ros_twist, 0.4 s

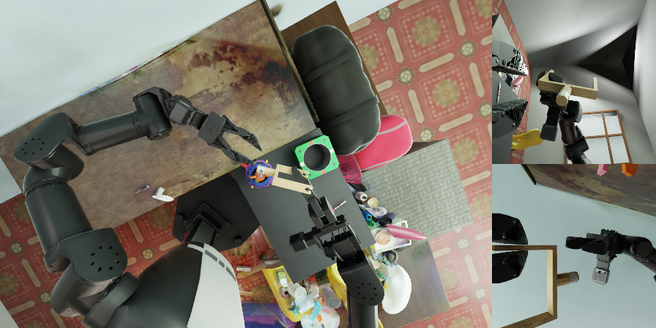R 447 24 276, 26 97 2, -27 5 96, 7. L 407 130 256, 15 -98 13, -98 -16 -8, 32. Camera 416 173 819, -8 -7 -99, 66 -75 0

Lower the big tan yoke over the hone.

right_twist: {linear: {x: -0.003, y: -0.020, z: 0.006}, angular: {x: 0.16, y: 0.27, z: -0.11}}
right_gripper: {position: 0.000}
left_twist: {linear: {x: -0.003, y: -0.026, z: 0.048}, angular: {x: -0.25, y: -0.06, z: 0.16}}
left_gripper: {position: 0.033}
